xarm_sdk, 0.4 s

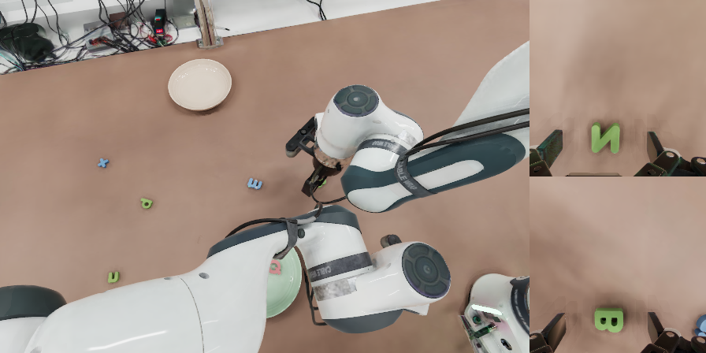R 394 -209 15, 0 0 -100, 59 -81 0, 84. L 117 -196 13, 0 0 -100, -98 -22 0, 84. Camera 141 1 747, 38 -8 -92, -22 -98 0
right.set_servo_cartesian([393.8, -209.2, 14.7, -179.9, 0.1, 36.3])
right.set_gripper_position(848)
left.set_servo_cartesian([117.4, -196.1, 12.7, 179.7, -0.2, -77.3])
left.set_gripper_position(850)

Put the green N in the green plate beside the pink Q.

right.set_servo_cartesian([393.6, -209.4, 14.9, -180.0, 0.0, 36.3])
right.set_gripper_position(850)
left.set_servo_cartesian([117.5, -192.2, 14.1, 179.8, 0.2, -77.2])
